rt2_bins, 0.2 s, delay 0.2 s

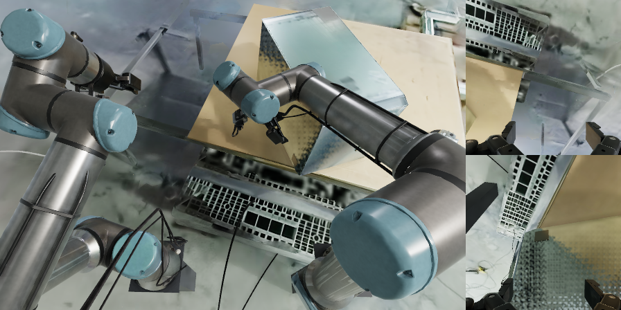R 393 -106 229, 3 -60 -80, 100 8 -2, 87. L 384 366 417, 48 1 -88, 0 100 1, 88. Camera -119 48 933, 51 1 -86, 2 -100 0

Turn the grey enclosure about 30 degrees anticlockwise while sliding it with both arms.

0 128 128 129 129 128 128 0 128 128 128 128 128 128 0
